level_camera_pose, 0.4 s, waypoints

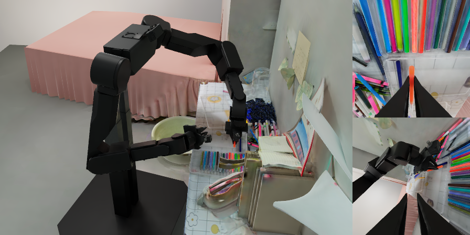R 122 901 1218, 68 13 72, 20 91 -35, 19. L 275 1026 1297, -1 100 -2, -99 0 16, 8. Base. Camera 1067, 0 56 83, 100 0 0
R530725554568513572520591465019 L569756574499600498401500516008 B500500500

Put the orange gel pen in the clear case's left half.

L570757574500600497401501515000
